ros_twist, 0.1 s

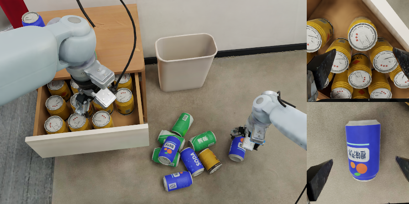R 453 -451 98, -1 1 -100, 51 86 1, 89. L 516 97 465, 0 0 -100, -68 73 0, 79. Camera 86 1 1193, 50 -9 -86, -17 -98 0

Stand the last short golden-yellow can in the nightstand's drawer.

right_twist: {linear: {x: -0.035, y: 0.104, z: 0.058}, angular: {x: 0.16, y: -0.01, z: 0.68}}
right_gripper: {position: 0.090}
left_twist: {linear: {x: 0.000, y: 0.000, z: 0.000}, angular: {x: 0.00, y: 0.00, z: 0.00}}
left_gripper: {position: 0.080}
